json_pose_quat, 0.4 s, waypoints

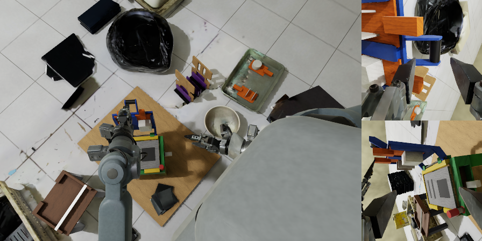R 243 -136 303, 83 38 -40, -37 -17 -91, 78. L 471 -56 373, 58 -54 -61, 45 -41 79, 42. Camera 123 51 1200, 21 -23 -95, -75 -67 0
{"right": {"position": [0.243, -0.136, 0.303], "rotation": [0.459, -0.705, 0.453, -0.295], "gripper": 0.078}, "left": {"position": [0.471, -0.056, 0.373], "rotation": [0.407, 0.823, 0.357, 0.174], "gripper": 0.042}}

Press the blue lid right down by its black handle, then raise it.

{"left": {"position": [0.475, -0.060, 0.375], "rotation": [0.402, 0.827, 0.354, 0.171]}}
